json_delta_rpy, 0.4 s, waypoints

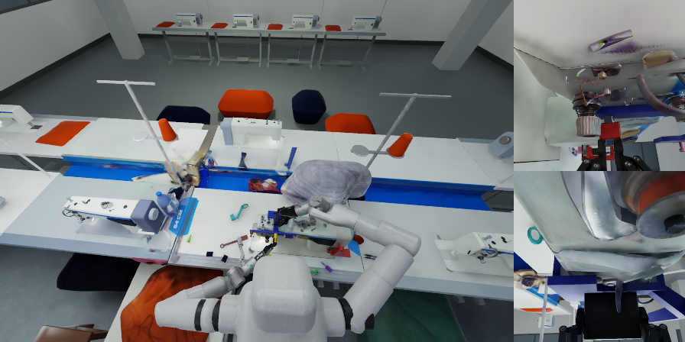R 418 -31 263, 7 70 -71, -99 11 1, 56. L 324 -20 139, 63 -78 0, 0 0 100, 9. Camera -42 72 1210, 64 0 -77, -1 -100 -1

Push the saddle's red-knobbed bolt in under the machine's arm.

{"right": {"position": {"x": -1.0, "y": 0.0, "z": -1.9}, "rotation": {"roll": -0.2, "pitch": 0.2, "yaw": 0.0}, "grip": 0.61}, "left": {"position": {"x": 7.4, "y": 0.2, "z": 0.2}, "rotation": {"roll": 0.0, "pitch": -0.1, "yaw": 0.2}}}
